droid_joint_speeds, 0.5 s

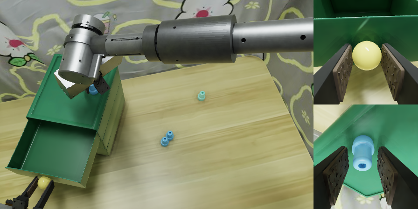R joints 26 109 -22 -39 -52 -56 39, 549 145 264, 26 15 -95, -50 87 0, 31. L joints 130 97 -62 -128 8 16 -7, 333 302 196, 81 -40 -42, -44 -90 0, 31. Camera 132 64 897, 45 -10 -89, -22 -98 0

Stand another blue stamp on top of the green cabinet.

[0.21, -0.20, -0.05, -0.36, 0.05, 0.04, 0.21, 0.49, 0.00, 0.00, 0.00, 0.00, 0.00, 0.00, 0.00, 0.74]
